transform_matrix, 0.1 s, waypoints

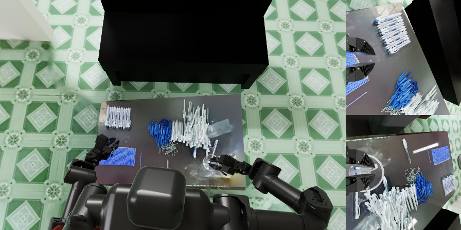R 239 -249 162, 15 62 -77, 97 -25 -1, 12. L 317 290 149, 60 -30 -74, -45 -89 0, 16. Camera 80 -37 1467, 30 1 -95, 8 -100 1
right matrix: 0.201 0.968 0.153 0.239 0.743 -0.252 0.620 -0.249 0.638 -0.011 -0.770 0.162; gripper: 0.012
left matrix: 0.664 -0.448 0.599 0.317 -0.332 -0.894 -0.301 0.290 0.670 0.001 -0.742 0.149; gripper: 0.016

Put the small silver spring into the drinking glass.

right matrix: 0.196 0.968 0.154 0.241 0.749 -0.250 0.613 -0.249 0.632 -0.005 -0.775 0.162; gripper: 0.018
left matrix: 0.663 -0.450 0.598 0.317 -0.334 -0.893 -0.302 0.289 0.670 0.001 -0.742 0.149
